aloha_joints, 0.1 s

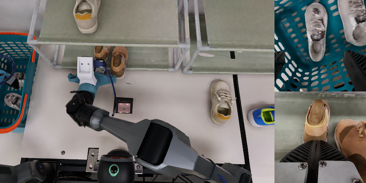R joints 66 142 -104 -72 59 109, 393 129 185, 87 -4 -50, -2 -100 5, 0. L joints 34 104 -58 3 44 -31, 258 483 139, 4 7 -100, 90 -43 0, 96. Camera 88 -18 846, 29 0 -96, 3 -100 0
[0.592, 1.821, -1.005, 0.046, 0.760, -0.532, 0.99, 1.144, 2.470, -1.819, -1.261, 1.025, 1.910, 0.00]

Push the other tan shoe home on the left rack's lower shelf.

[0.592, 1.821, -1.005, 0.046, 0.760, -0.532, 1.00, 1.139, 2.501, -1.848, -1.292, 1.075, 1.909, 0.00]
